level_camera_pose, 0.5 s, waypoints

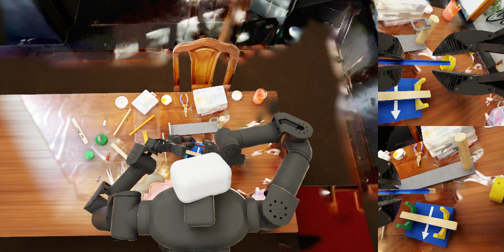R 70 1124 288, -21 87 45, -14 43 -89, 23. L 23 1164 317, 72 66 22, -14 45 -88, 9. Camera 1325, 0 94 33, 100 0 0
R517781322479587545486543411023 L506791329572566522486545412009

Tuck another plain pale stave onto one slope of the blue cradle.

R533775320480586546486544411023 L507805315558578523477543412000
